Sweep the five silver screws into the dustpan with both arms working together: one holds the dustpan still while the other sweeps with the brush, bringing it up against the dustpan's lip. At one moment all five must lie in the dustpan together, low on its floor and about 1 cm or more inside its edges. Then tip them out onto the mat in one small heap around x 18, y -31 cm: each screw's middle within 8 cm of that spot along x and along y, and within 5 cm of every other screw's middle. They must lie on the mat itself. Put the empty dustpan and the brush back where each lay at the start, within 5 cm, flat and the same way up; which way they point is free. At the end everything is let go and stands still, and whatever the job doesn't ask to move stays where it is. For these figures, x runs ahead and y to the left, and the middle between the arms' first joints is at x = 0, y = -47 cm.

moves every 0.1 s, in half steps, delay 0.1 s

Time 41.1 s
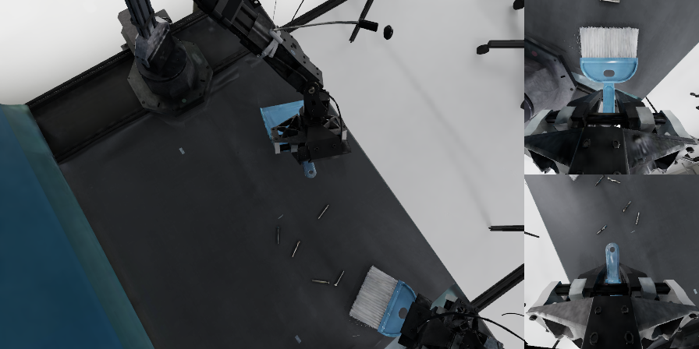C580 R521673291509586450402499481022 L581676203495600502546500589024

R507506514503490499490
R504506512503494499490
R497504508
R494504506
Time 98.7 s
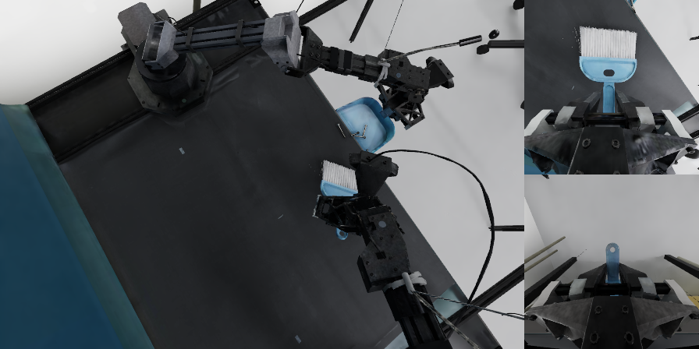C580 R589713338510599507552501414022 L543674261504599510597499477024

R497488479 L580508475502464497490
R497488479 L577510473502464497490
R497488479 L574510474501462498490
R497488479 L573512475501464498490
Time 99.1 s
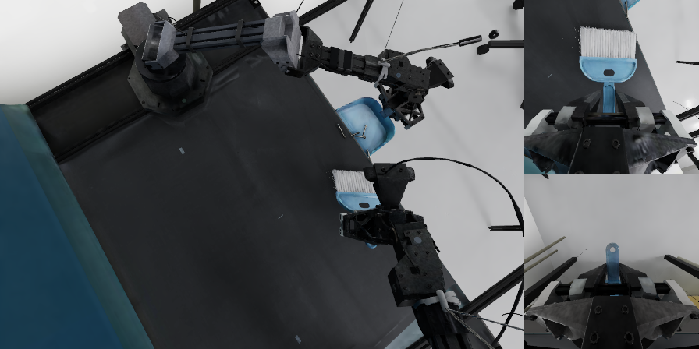C580 R589713338510599507552501414022 L556675257504599514600496503024

R497488479 L573514483499464497490
R497488479 L573518490498464499490
R497488479 L572520492499464502490
R497488479 L574520493498464503490
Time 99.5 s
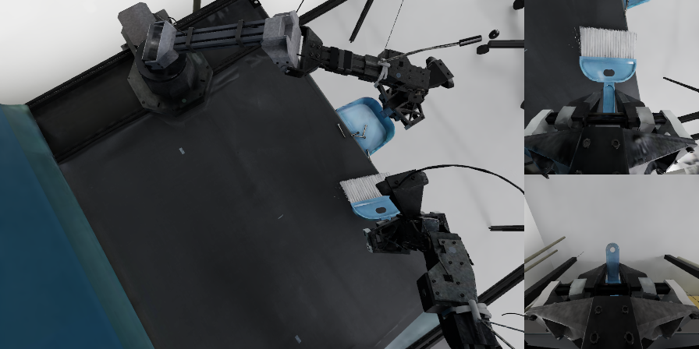C580 R589713338510599507552501414022 L568675254502599516596493529024

R497488479 L573524490496464502490
R497488479 L570528490496464502490
R497488479 L547536501496478502490
R497488479 L520540513498490503490
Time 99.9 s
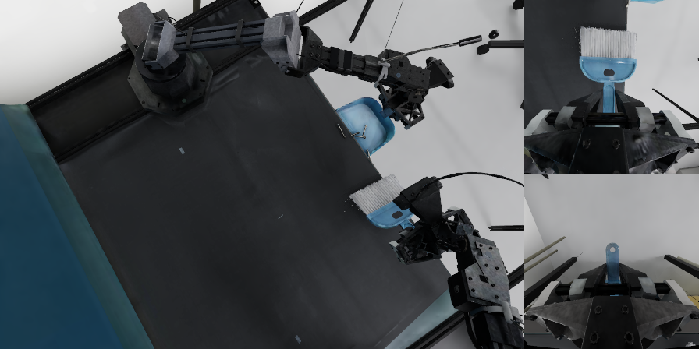C580 R589713338510599507552501414022 L580678253499599515586493551024

R497488479 L501542524498494503490
R497488479 L495540526498494503490
R497488479 L488536530
R497488479 L482530531
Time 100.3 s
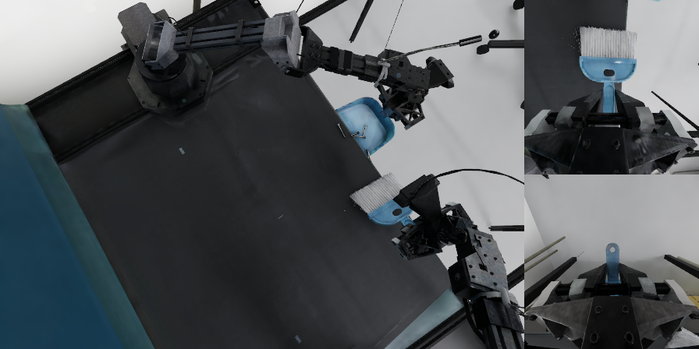C580 R589713338510599507552501414022 L582683255498599515584494554024

R497488479 L476524534
R497488479 L472518537
R497488479 L473516535
R497488479 L476514534
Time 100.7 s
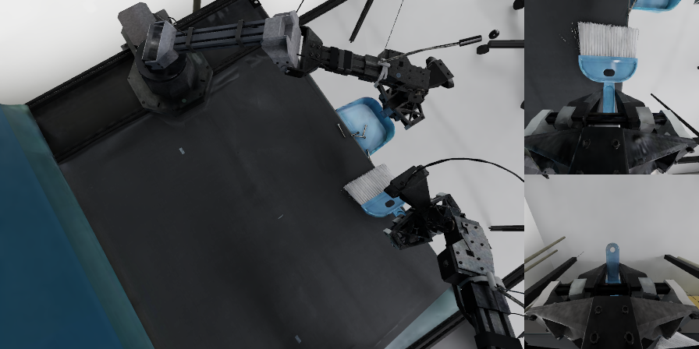C580 R589713338510599507552501414022 L578685261497599515583494555024

R497488479 L476514534
R497488479 L476512534
R497488479 L476512534
R497488479 L476514534
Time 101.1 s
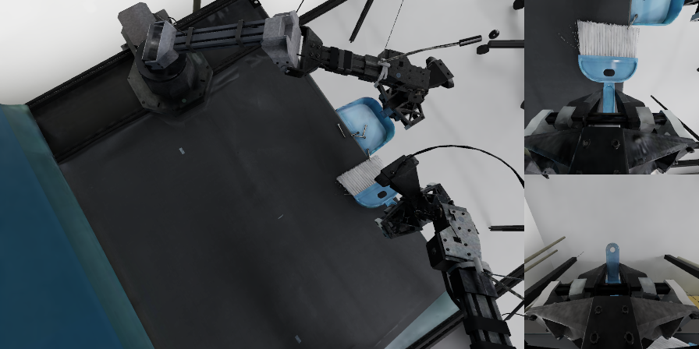C580 R589713338510599507552501414022 L574686266497599515583494555024

R497488479 L476514534
R497488479 L475512536
R497490479 L473512535
R497488479 L476512534
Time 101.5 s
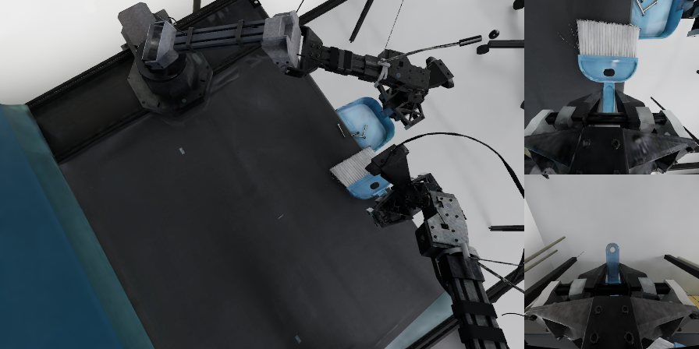C580 R589713338510599507552501414022 L570686272497599515583494555024

R497488479 L482510524
R498488477 L491510513
R497488479 L500484488499506502490
R498488477 L508456469499510502490
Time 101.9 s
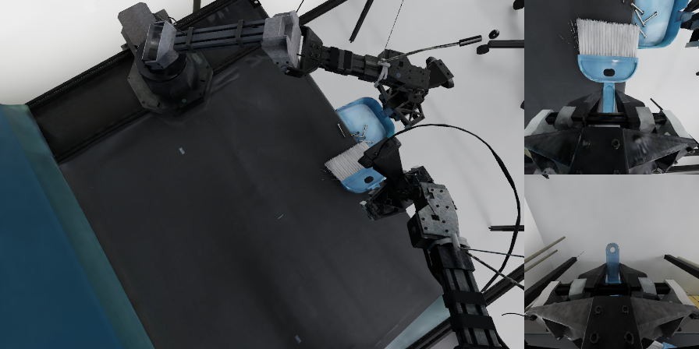C580 R589713338510599507552501414022 L567687275497599514583495555024

R497488479 L502452452499514502490
R497488479 L499462450500516500490
R497488479 L495480452500516500490
R497488479 L494488461499512502490
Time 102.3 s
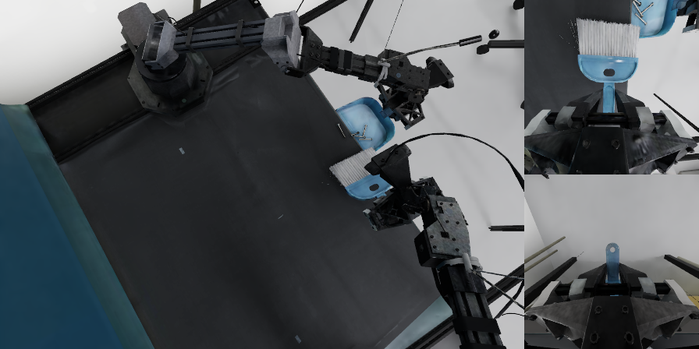C580 R589713338510599507552501414022 L567680268498599515587494548024

R497488479 L493490470499510502490
R497488479 L493492474499508502490
R497488479 L494494480499506502490
R497488479 L495496482499504502490
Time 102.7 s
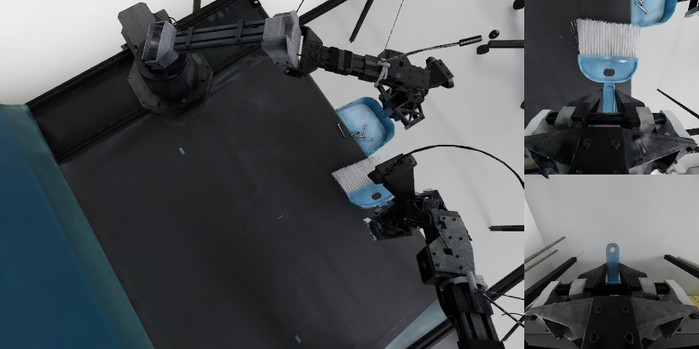C580 R589713338510599507552501414022 L567677263499599515590495543024

R497488479 L495498482499506502490
R497488479 L494500487
R497488479 L495500490
R497488479 L496500488500504500490
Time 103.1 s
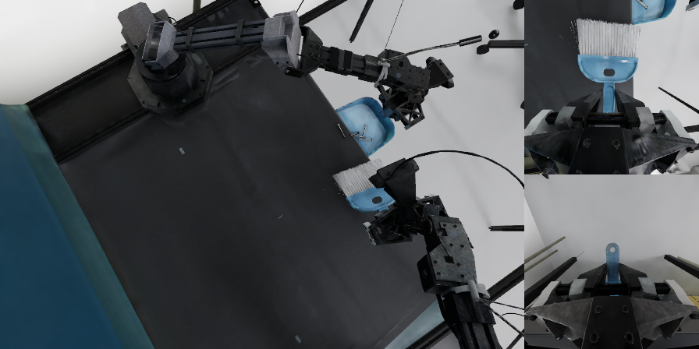C580 R589713338510599507552501414022 L566676260499599515591495541024

R500488478 L498502489
R497488479 L497504493
R497488479 L498504496
R500488478 L497504498
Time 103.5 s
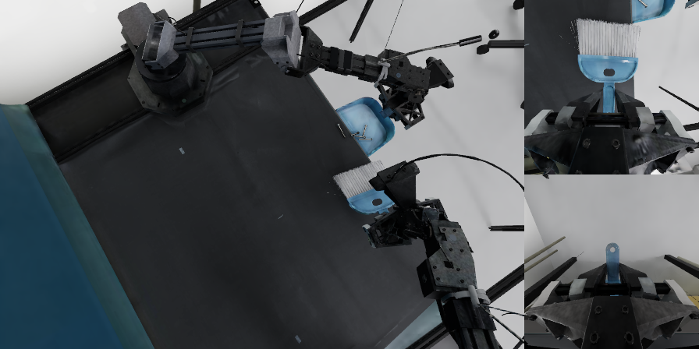C580 R589713338510599507552501414022 L566676259500599515592494540024

R497488479 L497504498
R497488479 L498504499
R497488479 L499504497
R497488479
R497488479
R497488479
R497488479
R497488479 L475506505503512509490
R497488479 L450508511510526518490
R497488479 L430508512518534516490
R497488479 L424506515524536511490
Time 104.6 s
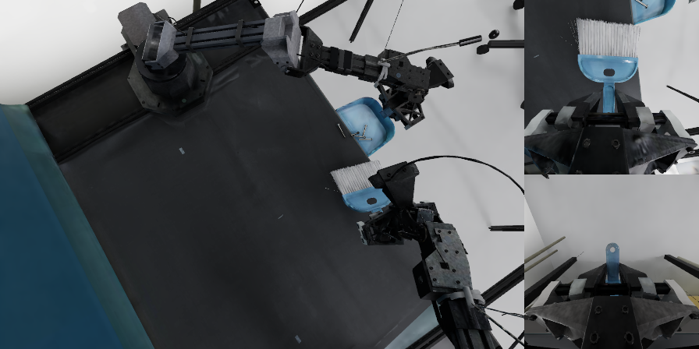C580 R589713338510599507552501414022 L561677260495598519596499528024

R497488479 L423504517527536506490
R497488479 L425502516528534501490
R497488479 L428504516527534498490
R497488479 L427506517528532497490
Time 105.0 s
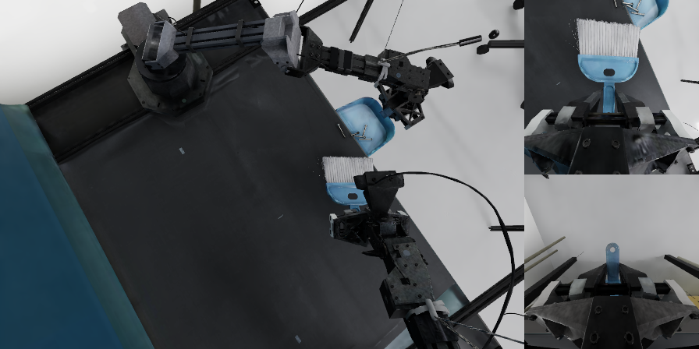C580 R589713338510599507552501414022 L547679262498594534600501502024

R497488479 L427512517527530496490
R497488479 L428518516526530493490
R497488479 L428530516524530489490
R497488479 L429536514521528485490
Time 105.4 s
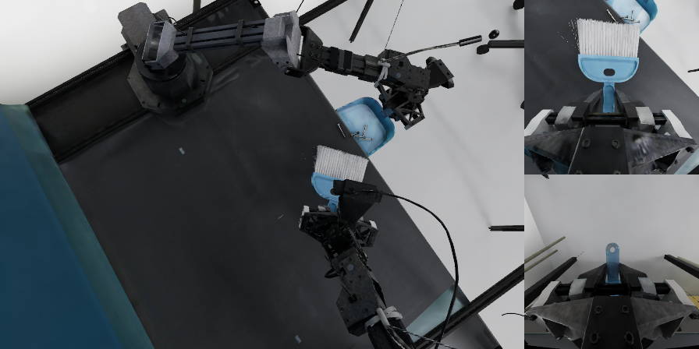C580 R589713338510599507552501414022 L534681265509587549597504475024

R497488479 L429536518521528482490
R497488479 L427528525524528482490
R497488479 L431528522525528480490
R497488479 L434528522526528478490
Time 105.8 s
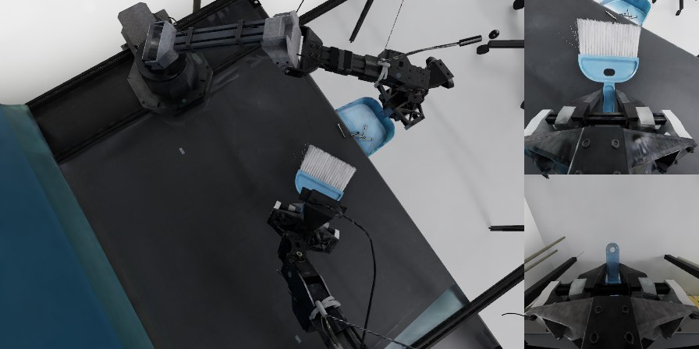C580 R589713338510599507552501414022 L521687266526579555589502455024

R497488479 L451528516532520476490
R497488479 L466528512536514471490
R497488479 L481528507538506467490
R497488479 L487528506539502468490
